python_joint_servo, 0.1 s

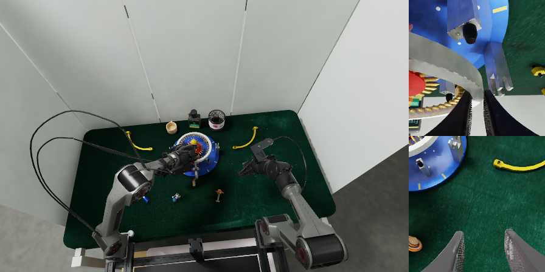R joints 4 60 -32 17 36 -30, 249 -251 183, 52 21 -83, 39 -92 0, 37. L joints -49 123 -85 43 54 91, 384 56 97, 53 24 -81, -28 95 9, 10. Camera -141 -42 1051, 53 -3 -85, -8 -100 -1
right.servo_j([0.072, 1.047, -0.564, 0.292, 0.625, -0.526])
right.gripper.move(0.037)
left.servo_j([-0.861, 2.155, -1.480, 0.749, 0.943, 1.595])
left.gripper.move(0.010)

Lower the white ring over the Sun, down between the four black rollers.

left.servo_j([-0.864, 2.171, -1.467, 0.770, 0.920, 1.582])
left.gripper.move(0.000)
